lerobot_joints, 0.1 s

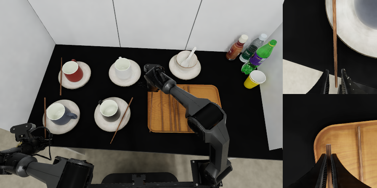R joints 39 120 -93 -10 58 46, 388 -69 48, 25 -2 -97, -7 -100 0, 5. L joints 75 49 -22 -27 56 75, 118 423 61, 41 12 -90, 25 -97 -1, 16. Camera -25 -16 832, 44 0 -90, 0 -100 0
{"right_j1.pos": 39.4, "right_j2.pos": 120.2, "right_j3.pos": -92.6, "right_j4.pos": -10.5, "right_j5.pos": 58.4, "right_j6.pos": 45.8, "right_grip.pos": 5, "left_j1.pos": 75.4, "left_j2.pos": 48.7, "left_j3.pos": -22.2, "left_j4.pos": -27.0, "left_j5.pos": 55.8, "left_j6.pos": 75.2, "left_grip.pos": 16}

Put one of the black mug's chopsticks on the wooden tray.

{"right_j1.pos": 37.4, "right_j2.pos": 120.6, "right_j3.pos": -93.1, "right_j4.pos": -9.7, "right_j5.pos": 57.3, "right_j6.pos": 41.3, "right_grip.pos": 0, "left_j1.pos": 75.4, "left_j2.pos": 48.7, "left_j3.pos": -22.2, "left_j4.pos": -27.0, "left_j5.pos": 55.8, "left_j6.pos": 75.2, "left_grip.pos": 16}
